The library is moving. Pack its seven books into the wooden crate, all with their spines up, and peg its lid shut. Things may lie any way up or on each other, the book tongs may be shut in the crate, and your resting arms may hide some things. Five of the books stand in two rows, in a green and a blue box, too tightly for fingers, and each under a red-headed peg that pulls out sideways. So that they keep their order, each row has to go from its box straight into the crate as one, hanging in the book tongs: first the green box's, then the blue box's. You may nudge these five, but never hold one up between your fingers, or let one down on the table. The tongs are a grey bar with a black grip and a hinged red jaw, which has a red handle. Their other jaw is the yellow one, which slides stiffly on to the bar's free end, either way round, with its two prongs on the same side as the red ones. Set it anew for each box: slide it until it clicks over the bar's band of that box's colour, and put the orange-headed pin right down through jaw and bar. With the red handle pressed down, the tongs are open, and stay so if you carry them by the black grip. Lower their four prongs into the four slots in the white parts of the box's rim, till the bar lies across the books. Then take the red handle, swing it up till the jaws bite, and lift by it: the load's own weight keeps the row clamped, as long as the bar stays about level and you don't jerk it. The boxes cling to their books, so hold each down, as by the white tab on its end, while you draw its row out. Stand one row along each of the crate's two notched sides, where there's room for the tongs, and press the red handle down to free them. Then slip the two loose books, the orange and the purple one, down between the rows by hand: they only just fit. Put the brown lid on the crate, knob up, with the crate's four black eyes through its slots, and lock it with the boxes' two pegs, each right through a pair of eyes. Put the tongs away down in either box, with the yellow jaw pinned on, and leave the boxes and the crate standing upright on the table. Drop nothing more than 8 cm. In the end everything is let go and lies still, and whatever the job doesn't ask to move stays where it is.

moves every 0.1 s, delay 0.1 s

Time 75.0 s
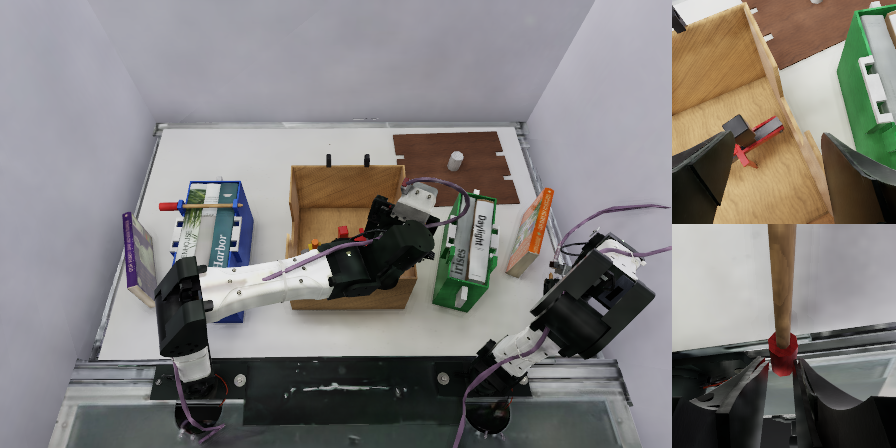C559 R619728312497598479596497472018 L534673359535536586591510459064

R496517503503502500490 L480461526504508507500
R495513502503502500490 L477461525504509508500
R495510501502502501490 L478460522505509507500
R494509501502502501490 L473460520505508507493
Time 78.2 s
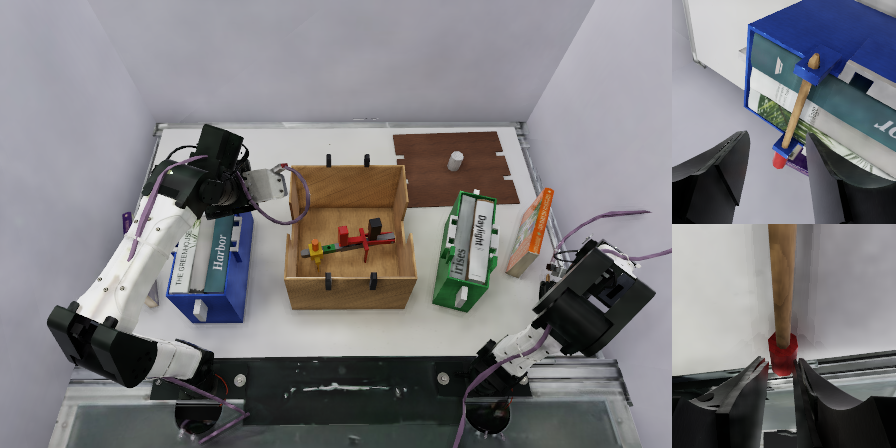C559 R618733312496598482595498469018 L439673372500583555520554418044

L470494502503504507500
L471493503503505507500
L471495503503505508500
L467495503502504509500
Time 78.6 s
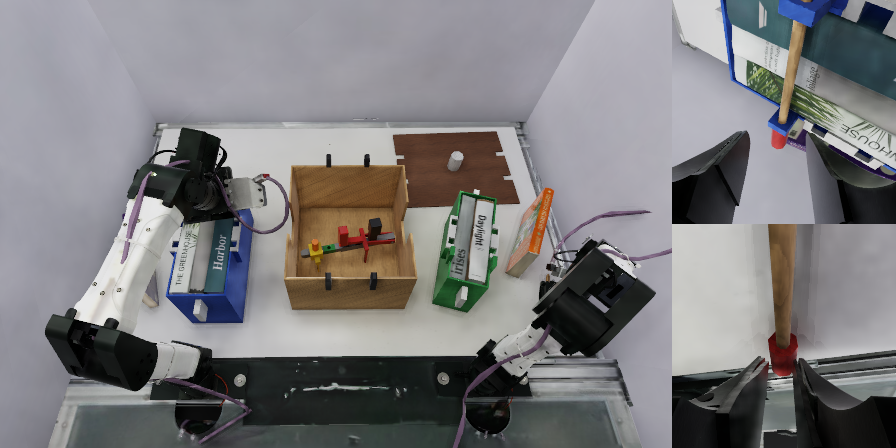C559 R618733312496598482595498469018 L427676370493586550513551415044

L469495503502504509500
L475493504503504508500
L480492505504504507500
L483490505505503506500
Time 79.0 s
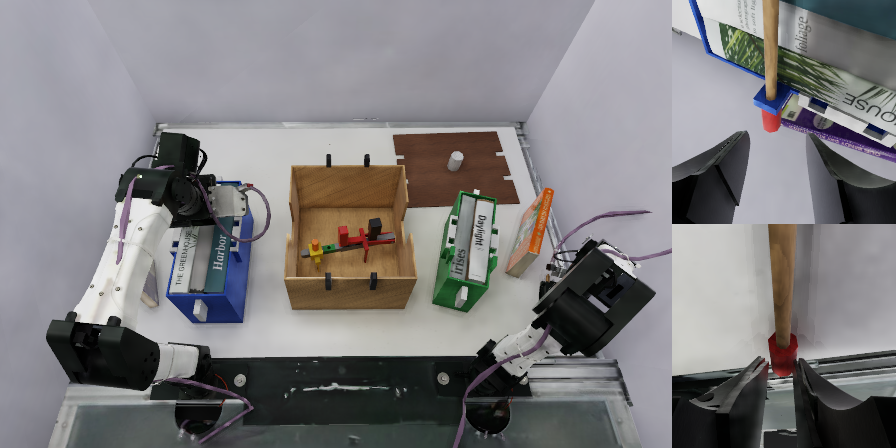C559 R618733312496598482595498469018 L418679368487588545508546412044

L486489506506503505500
L488488507506502504500
L489488507506501504500
L490487508507501503500
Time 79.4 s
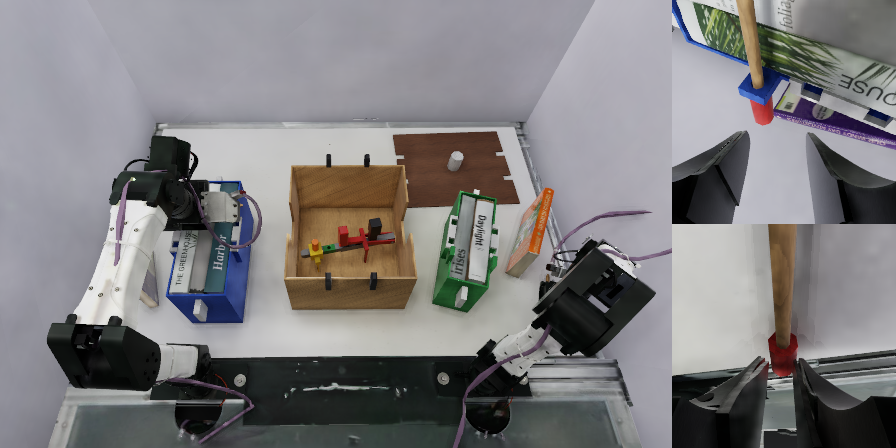C559 R618733312496598482595498469018 L414680367485589543504544410044

L490488507506501504500
L489489507506500504500
L492487508507500503500
L495487508508500502500
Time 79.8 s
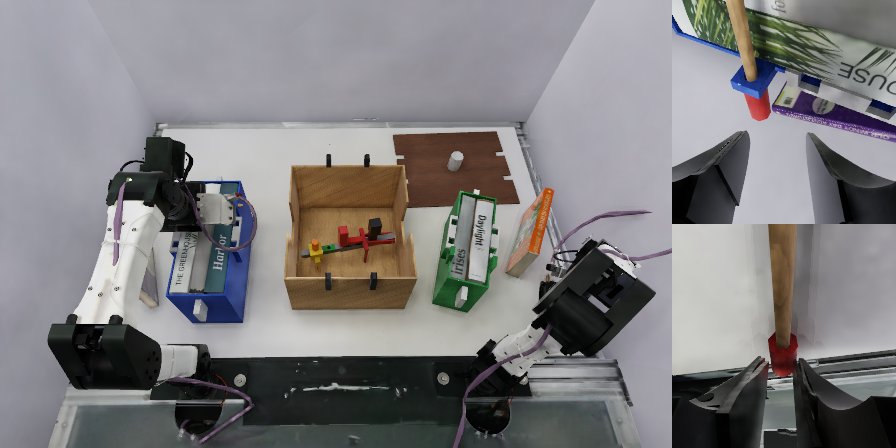C559 R618733312496598482595498469018 L411681366484589542503543410044

L497486509508500501500
L498486509508500501500
L498485510509500501500
L498485510509499501500
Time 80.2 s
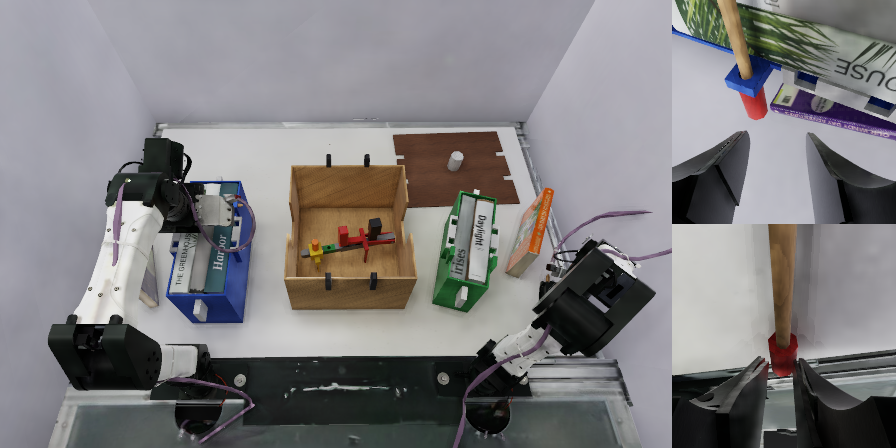C559 R618733312496598482595498469018 L411681366483590541502542409044

L498486510508499501500
L499489509507499501500
L499492507504499501500
L499494505503500500500
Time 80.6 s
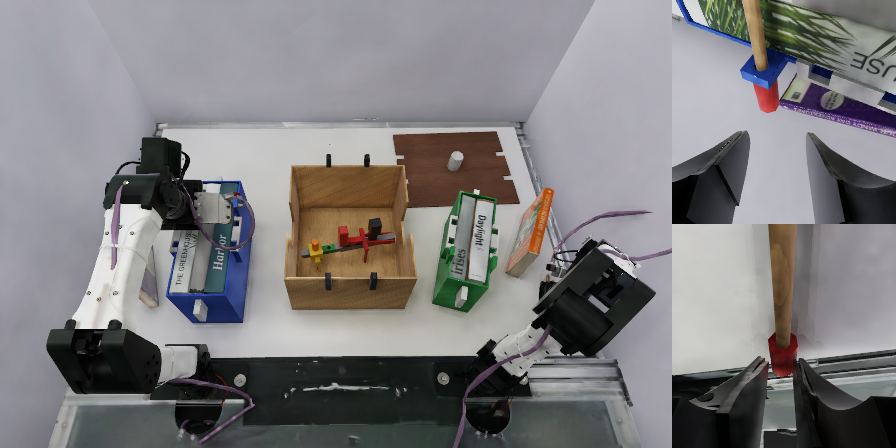C559 R618733312496598482595498469018 L411679368483587546502547412044

L500496503
L501497502
L501497501
L501497501
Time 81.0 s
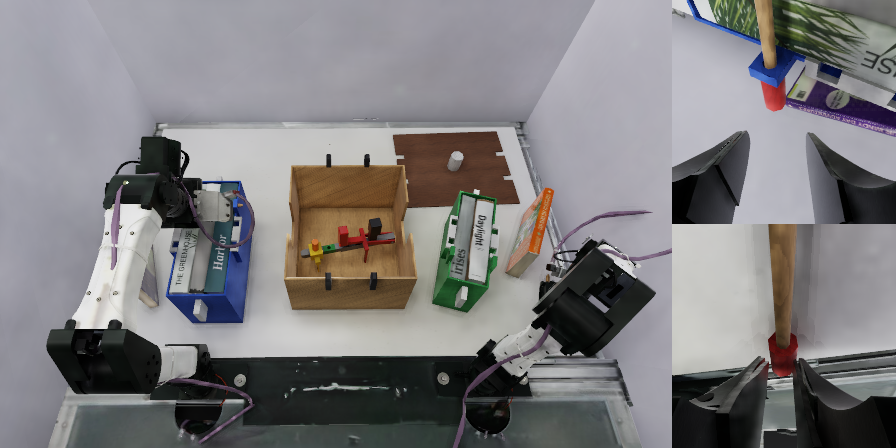C559 R618733312496598482595498469018 L410678368482586547502548413044

L501498500
hold
hold
hold
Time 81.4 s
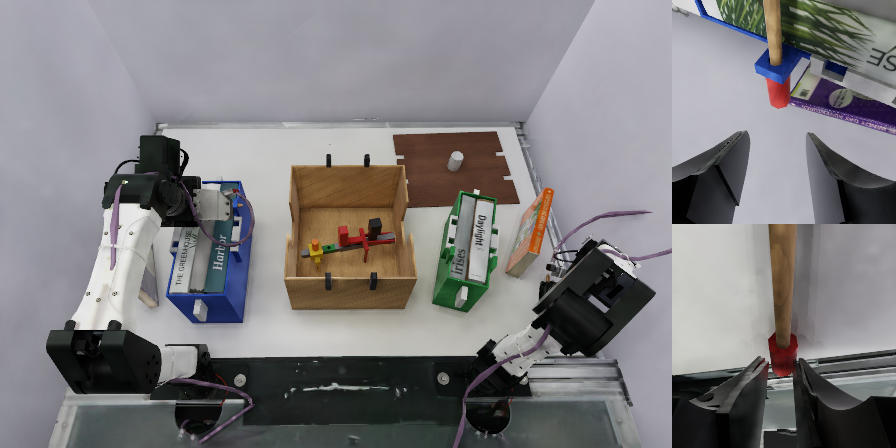C559 R618733312496598482595498469018 L410677369482586548502549413044

R500500500500500500523
R500500500500500500523
R500500500500500500521
hold
hold
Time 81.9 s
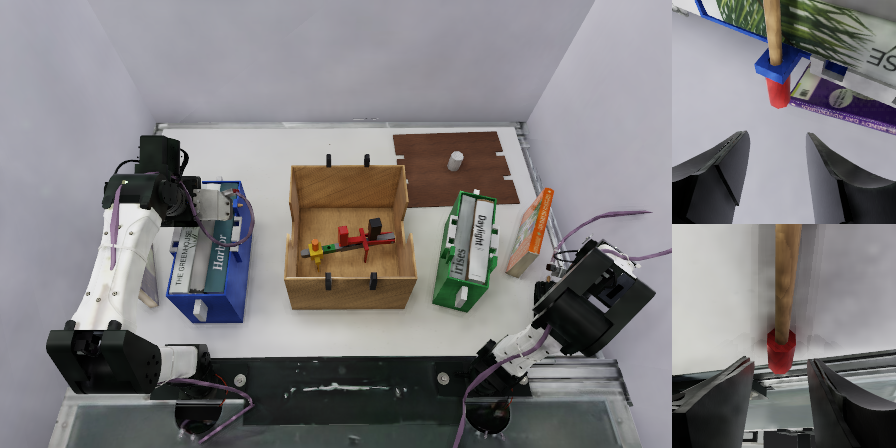C559 R618733312496598482595498469039 L410677369482586548502549413044

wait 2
R501485502
R501471503
R501456509503498499500
R503446517507496497500
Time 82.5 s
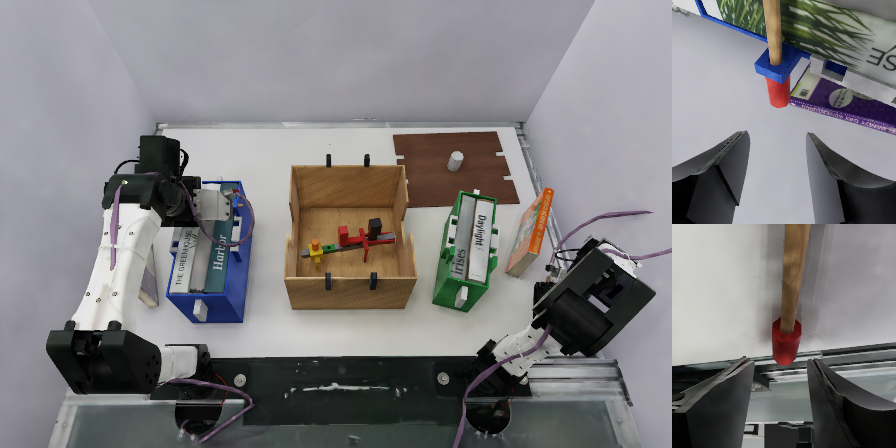C559 R617729312494598480595500469039 L410677369482586548502549413044

R497442522511492496500
R489444524513489498500
R482448527514487499500
R480450530515485499500
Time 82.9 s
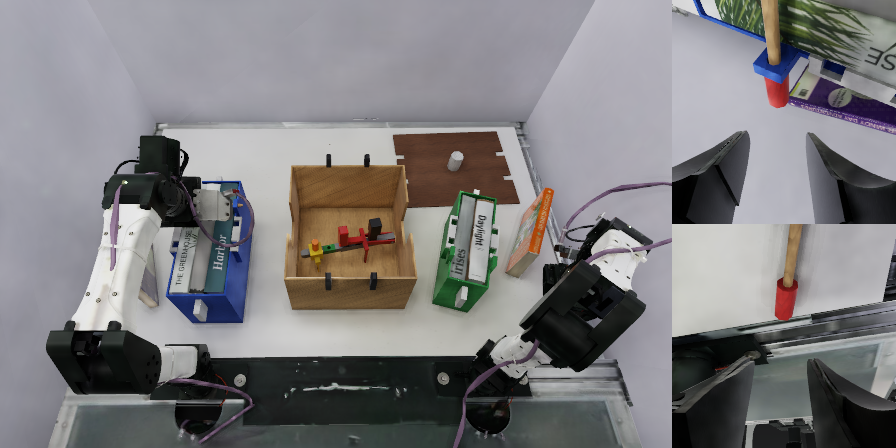C559 R617713318501599489597497477039 L410677369482586548502549413044

R478452535516483499495
R477453538517481499494
R474453544518480499493
R471454549519478498500
